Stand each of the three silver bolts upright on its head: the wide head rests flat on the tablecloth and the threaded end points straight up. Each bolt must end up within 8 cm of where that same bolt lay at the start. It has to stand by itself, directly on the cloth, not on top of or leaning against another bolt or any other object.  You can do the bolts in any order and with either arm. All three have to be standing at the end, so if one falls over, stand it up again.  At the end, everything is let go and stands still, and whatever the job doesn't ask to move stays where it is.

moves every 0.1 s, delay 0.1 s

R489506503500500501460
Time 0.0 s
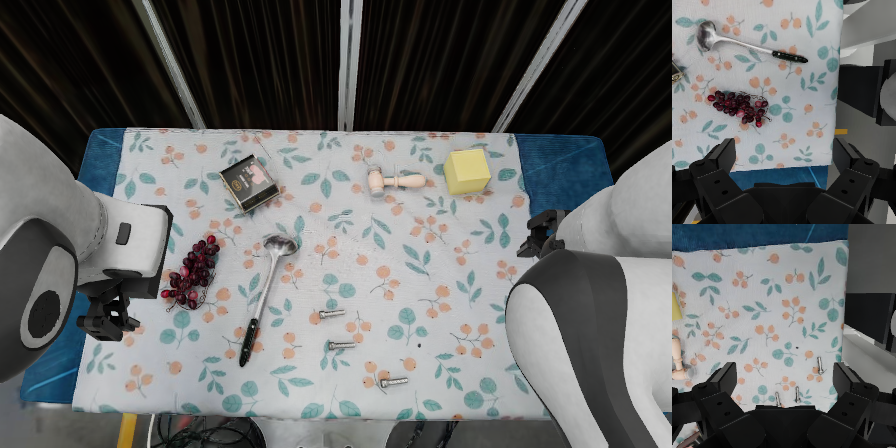C567 R565639287499600503499503400085e563556167 L441643287499600498497498400085e438556171

R477512507500500501460
R469520509499499506460
R470522509499498511464
R478518508499498512474
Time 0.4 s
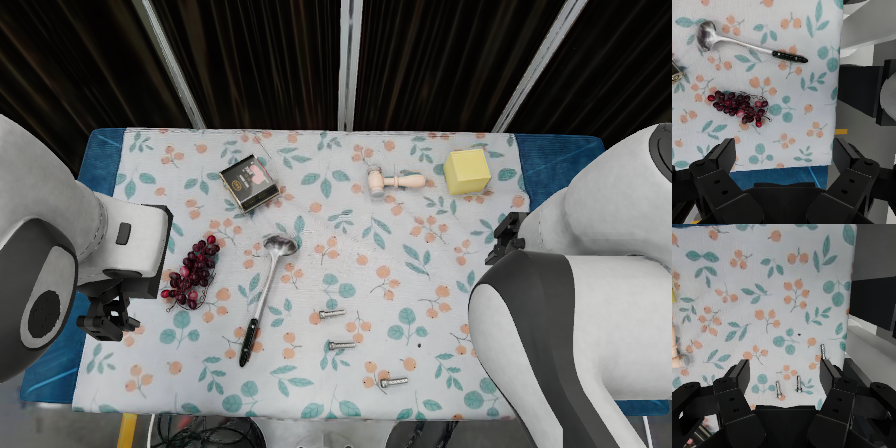C567 R555645289493600502500502400058e564554171 L441643287499600498497498400085e438556171

R478518507499498511482
R473521506499497511492
R475522507500498510500
R477523506500498510500
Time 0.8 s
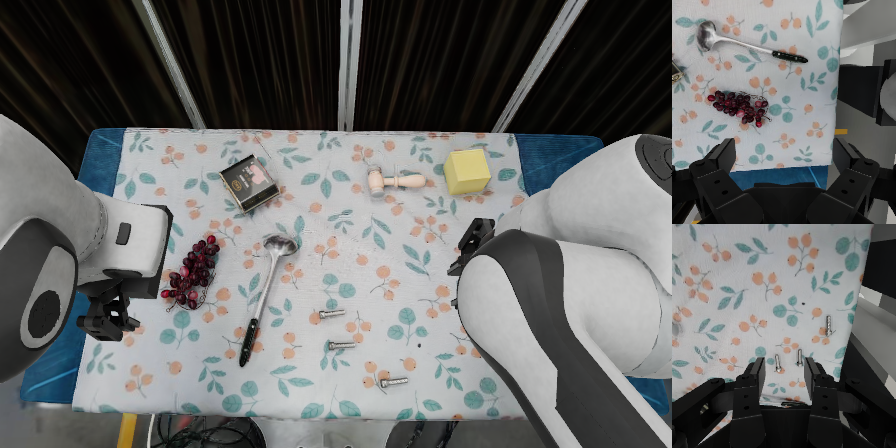C567 R545653292477597499503500400036e567551179 L441643287499600498497498400085e438556171

R476523506499498510500
R477524505499498510500
R478525506500498509500
R477525505500499510500
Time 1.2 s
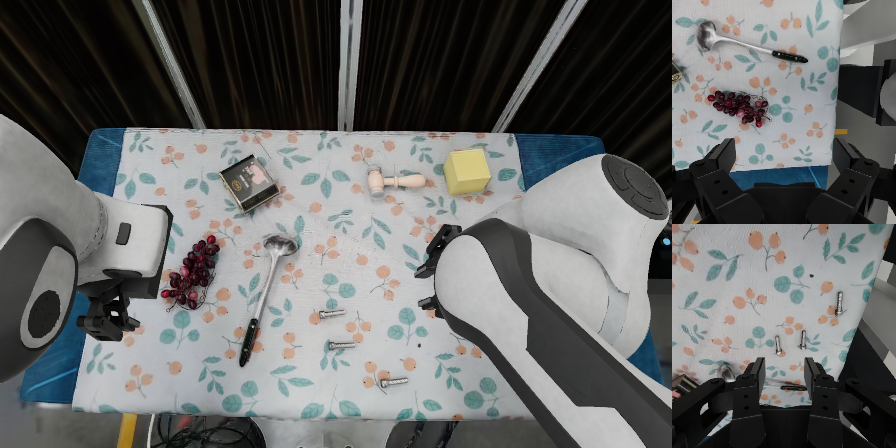C567 R535663293464593497506500400036e569549190 L441643287499600498497498400085e438556171

R479525504499499509500
R480527505499498509500
R479526505500498509500
R480525505500498509500
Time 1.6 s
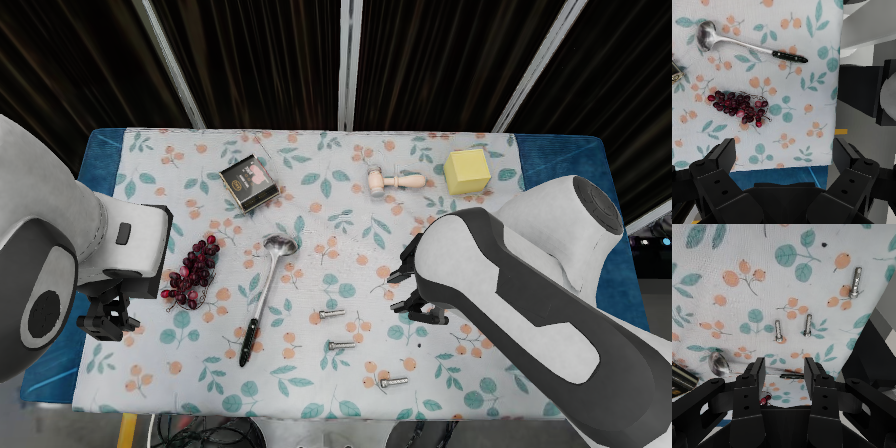C567 R527673294452588495509499400036e567548203 L441643287499600498497498400085e438556171

R481527504500498508500
R481527504499499509500
R482527504499499509500
R483528503500498509500
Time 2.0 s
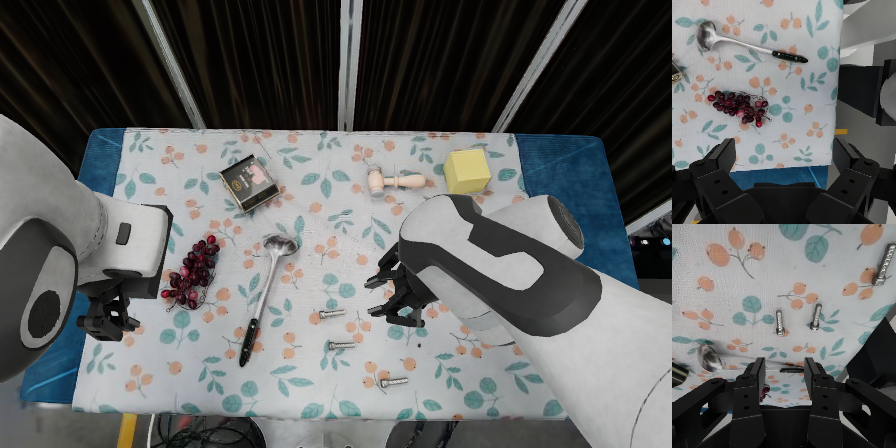C567 R519685295442581492511499401036e562550217 L441643287499600498497498400085e438556171

R483527504500499509500
R485527502500499508500
R490517502500499504500
R492512502500500502500
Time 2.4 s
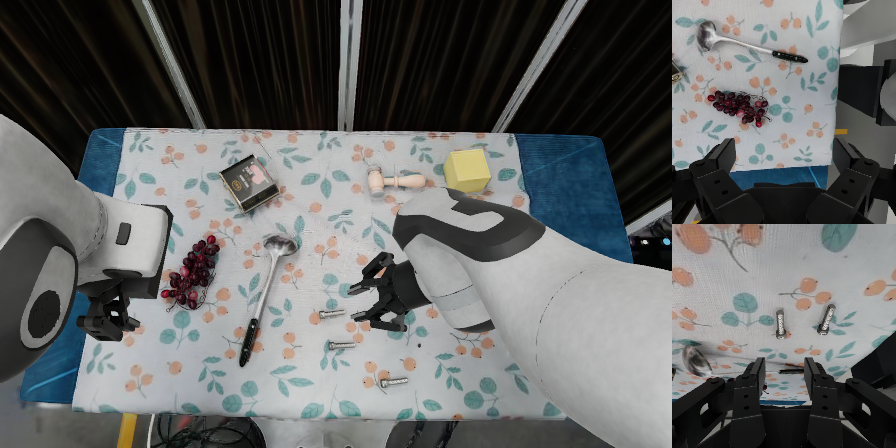C567 R512696295433574490514499401036e555554231 L441643287499600498497498400085e438556171

R493510501500500502500
R493515500
R495514501500499501500
R495509502
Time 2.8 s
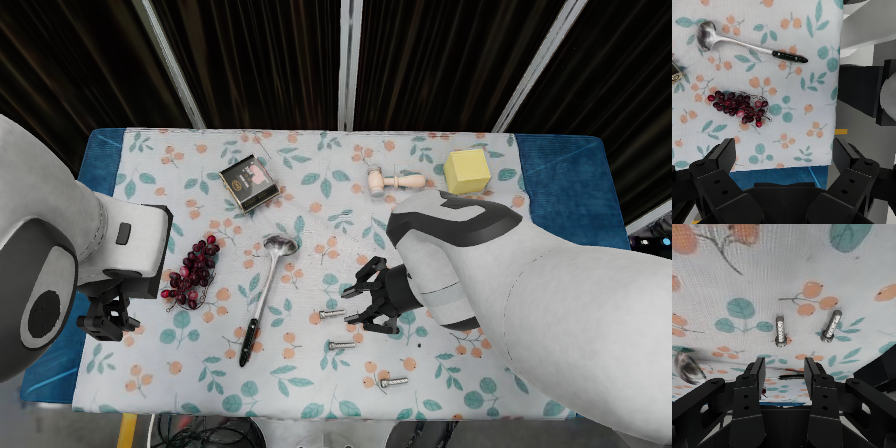C567 R510701294432572490514499401036e553557236 L441643287499600498497498400085e438556171

R496507501500500501500
R497508501
R497507502500500502500
R496507502
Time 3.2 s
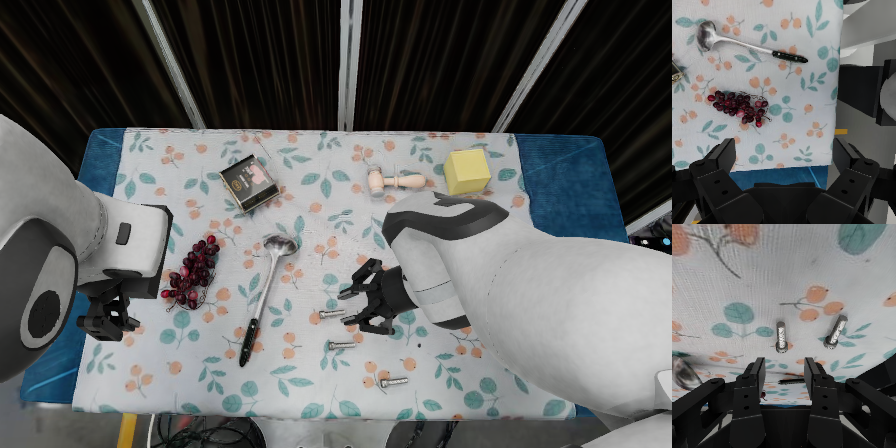C567 R508703295431572490514499401036e551558239 L441643287499600498497498400085e438556171

R497506501
R498504500
hold
hold
